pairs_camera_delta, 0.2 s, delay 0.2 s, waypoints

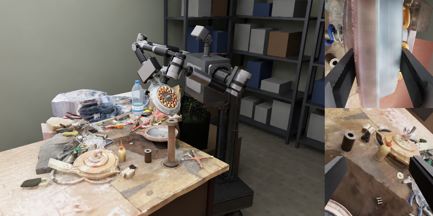R -69 -13 1825, -33 68 -66, -88 -47 -5, 51. L -19 -122 1688, 50 85 -18, 54 -47 -70, 31. Camera 866, 0 -94 -34

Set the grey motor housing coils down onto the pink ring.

R: position x=-3 y=-14 z=-29 rotation rx=-10.4 ry=-8.2 rz=+4.2 grip=-2 | L: position x=+0 y=+1 z=+0 rotation rx=-0.1 ry=-0.1 rz=+0.0 grip=-31
